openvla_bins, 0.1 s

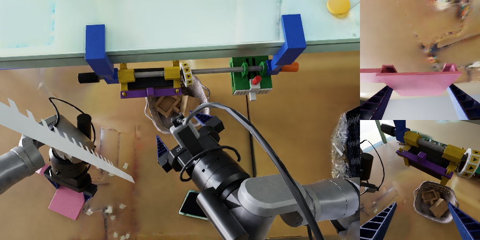R -11 13 645, -49 -54 69, 80 -59 10, 98. L -339 231 847, -21 65 73, 93 37 -6, 94. Camera 924, 0 -24 -97

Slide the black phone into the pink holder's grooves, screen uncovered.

131 136 133 124 131 122 255 128 128 128 128 128 128 130
